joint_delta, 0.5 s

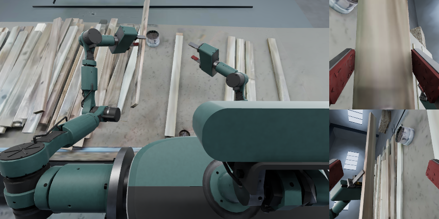R joints 130 -129 88 78 7 -49 -137, 607 -35 205, 76 63 -17, 3 -29 -96, 80. L joints -132 -96 92 -82 -37 76 -25, 685 233 202, 57 -68 -46, -7 -60 80, 49. Camera -2 105 759, 45 0 -89, 0 -100 0

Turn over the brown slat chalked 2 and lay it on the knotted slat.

R553439506421440565558501 L507455416523357466517457
